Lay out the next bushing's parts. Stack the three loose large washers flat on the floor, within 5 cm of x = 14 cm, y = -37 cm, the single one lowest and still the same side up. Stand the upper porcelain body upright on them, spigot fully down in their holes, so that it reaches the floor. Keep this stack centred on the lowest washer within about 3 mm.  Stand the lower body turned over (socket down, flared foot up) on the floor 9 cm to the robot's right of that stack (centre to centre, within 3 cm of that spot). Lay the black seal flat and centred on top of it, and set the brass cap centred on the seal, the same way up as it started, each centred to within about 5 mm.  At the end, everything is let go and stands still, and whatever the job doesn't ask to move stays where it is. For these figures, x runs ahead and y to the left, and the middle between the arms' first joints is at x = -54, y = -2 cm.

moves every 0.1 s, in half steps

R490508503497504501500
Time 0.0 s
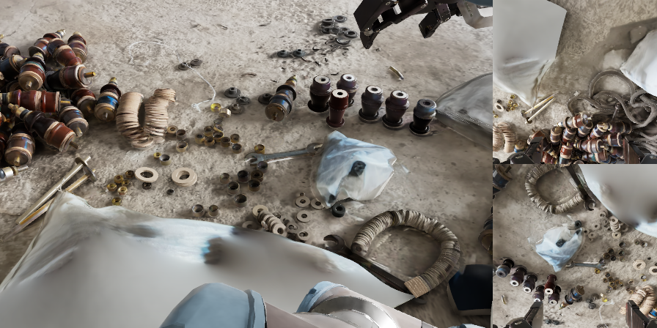C543 R549577397485587546405500470088 L376579340487588545405502469088

R480516508495508502500
R452540517488518504500
R425562527483528507500
R393588539475540510495
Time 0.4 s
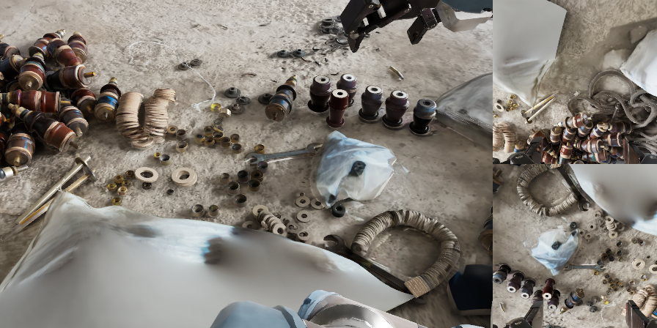C543 R546580399486589544403498474088 L376579340487588545405502469088

R370606546470548513495
R351620552466554513493
R341628555463558515490
R335632555461560514494
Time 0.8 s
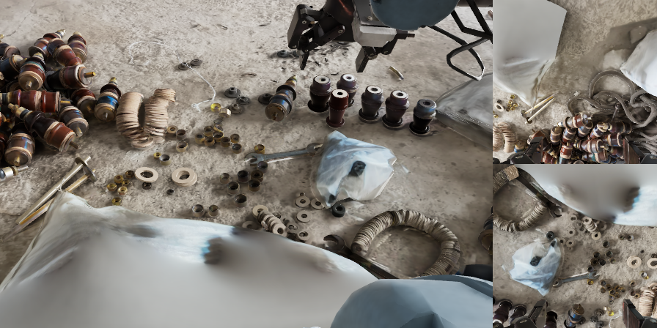C543 R528595405489594533401489498082 L376579340487588545405502469088

R333632554461560514495
R332632556461562514494
R332632556461562514500
R332634556461562514495
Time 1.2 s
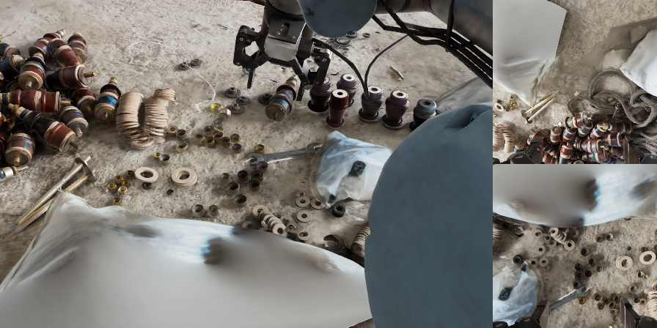C543 R508610412490597520404485525077 L376579340487588545405502469088

R332634556461562514495
R332634556461560514494
R332634556461560516495
R332634556463558515495
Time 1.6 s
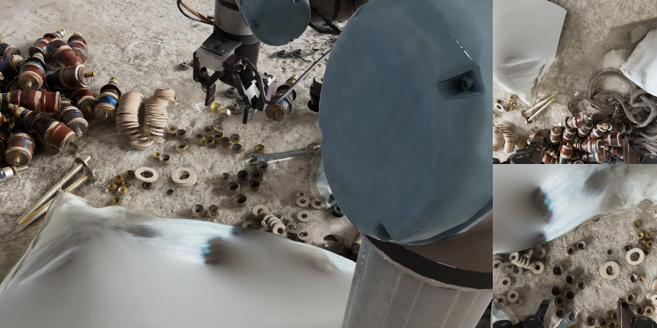C543 R489626419487599507415485551072 L376579340487588545405502469088

R332634556463558515500
R333636554465556515495
R335638555466556513500
R338644551466554513495
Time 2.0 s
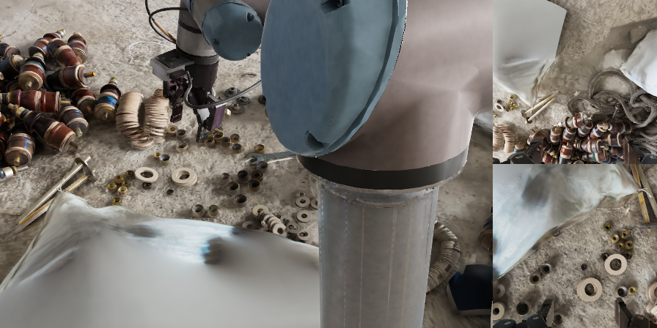C543 R469642426481598496431490571068 L376579340487588545405502469088

R342648551466554513500
R354644547473540510500
R368640543480528508500
R398616532490516505500
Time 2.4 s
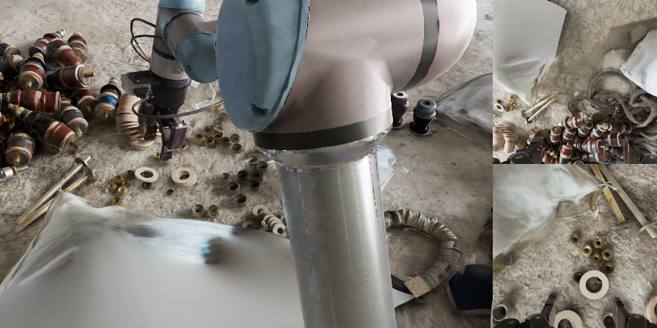C543 R451659432475596488445496583064 L376579340487588545405502469088

R424594524495508502500
R450562514
R470538508
R483522505
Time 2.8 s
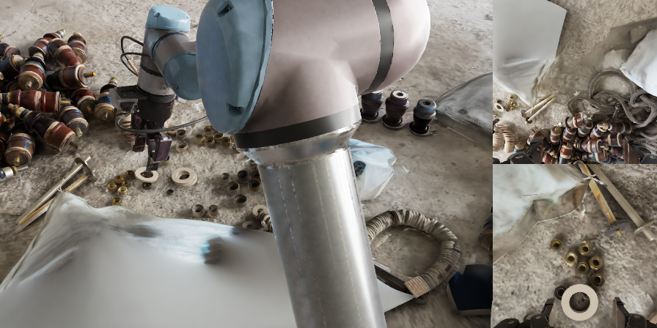C543 R445667434474596488447497585064 L376579340487588545405502469088

R491512501
R496506501
hold
hold
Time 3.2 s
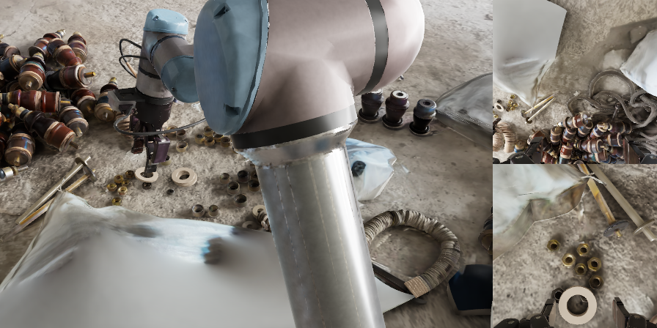C543 R444669434474596488447497585064 L376579340487588545405502469088

hold
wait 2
R503510497498500499495
R504520495496500501495
R507534492496500501495
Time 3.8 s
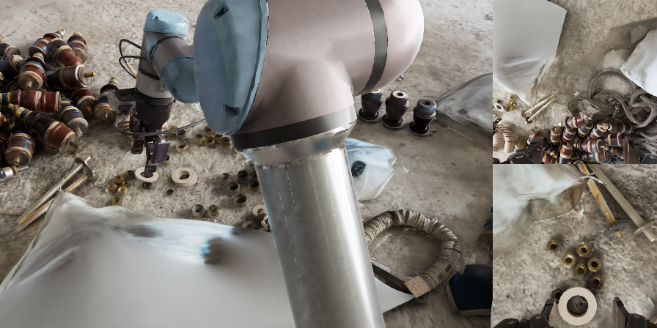C543 R443670434474596487447497585063 L376579340487588545405502469088

R508544490
R508544494
R506540496
R505532498
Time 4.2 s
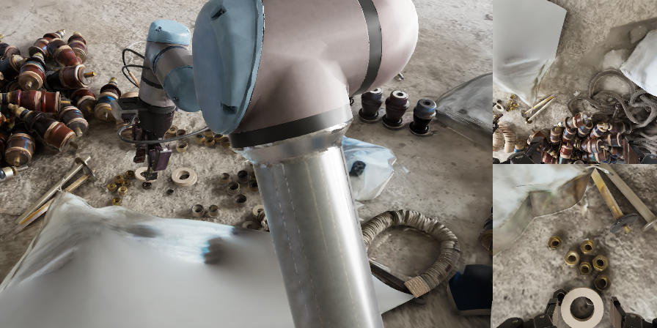C543 R444674433474596486447498585059 L376579340487588545405502469088

R503524499
R503518499
R503514499
R503510499
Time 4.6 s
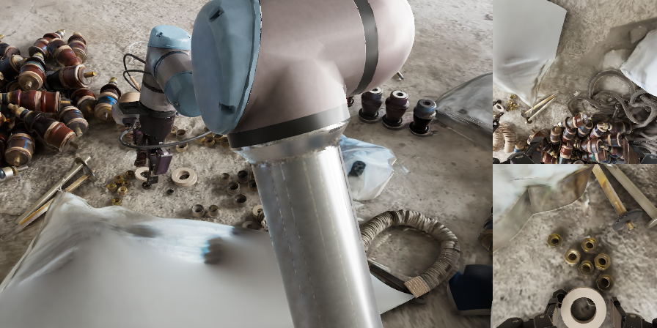C543 R444677433474595486447498585059 L376579340487588545405502469088

R503506499
R502504501498500499460
R502504501498500499460
R502502501498500499460
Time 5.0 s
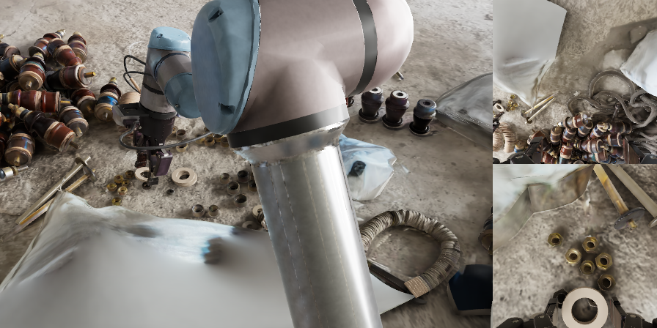C543 R444677433474595485447499585059 L376579340487588545405502469088

hold
R504500501500500500460
R502498501500500500460
R502498501500500500460
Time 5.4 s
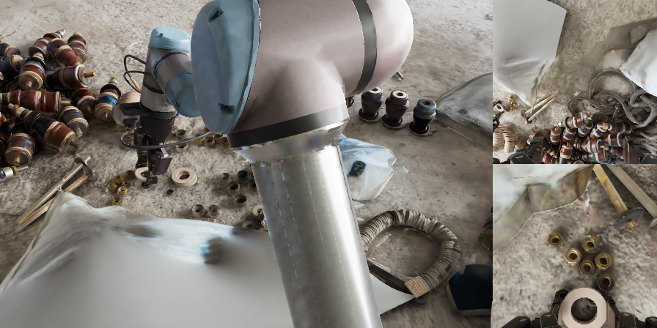C543 R444677433474595485447499585050 L376579340487588545405502469088

R502486501
R503472499
R523444508503496499490
R541414521505492498490
R589422544509480493490
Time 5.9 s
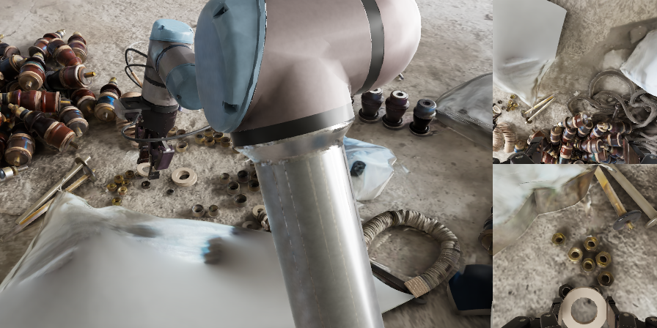C543 R446672433475596485446499584050 L376579340487588545405502469088

R629438562512472489490
R662460576515464486490
R682476585516462484490
R694486589519460483490
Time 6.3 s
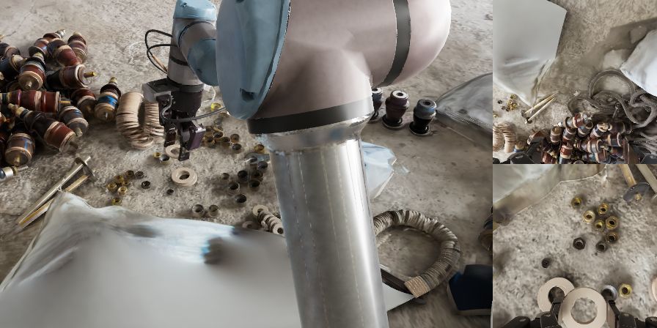C543 R464667442482597487435498576050 L376579340487588545405502469088

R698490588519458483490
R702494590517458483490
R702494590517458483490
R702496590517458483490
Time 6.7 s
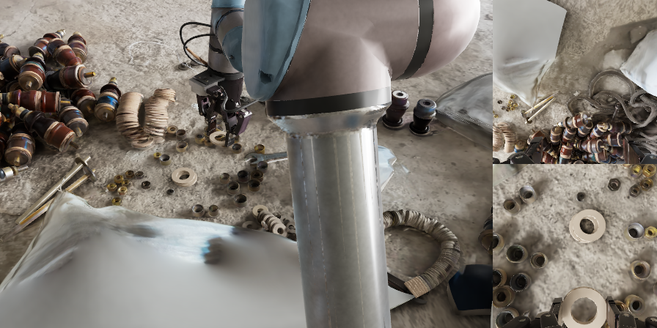C543 R488667453490599492423498563048 L376579340487588545405502469088

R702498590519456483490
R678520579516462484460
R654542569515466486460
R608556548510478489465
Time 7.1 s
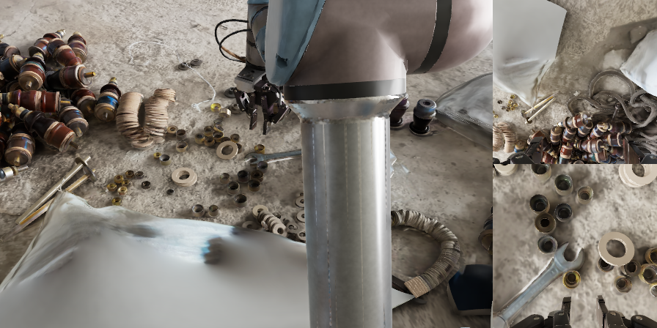C543 R509668463497600498413499550027 L376579340487588545405502469088

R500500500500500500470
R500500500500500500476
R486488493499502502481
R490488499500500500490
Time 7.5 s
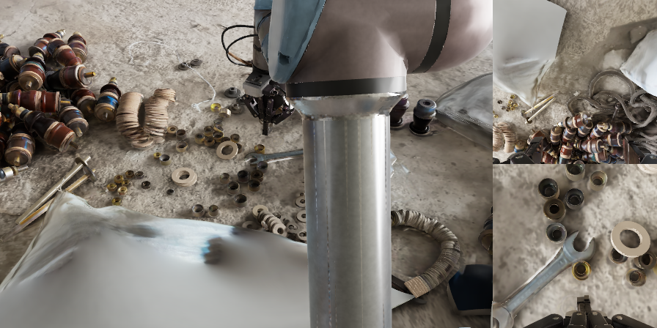C543 R512671463498600498413500549000 L376579340487588545405502469088

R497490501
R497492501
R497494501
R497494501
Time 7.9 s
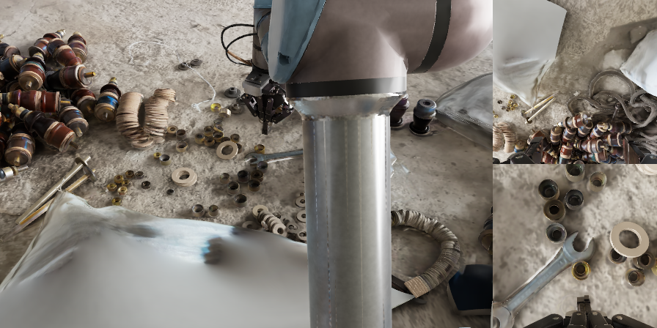C543 R511670463498600498413500548000 L376579340487588545405502469088

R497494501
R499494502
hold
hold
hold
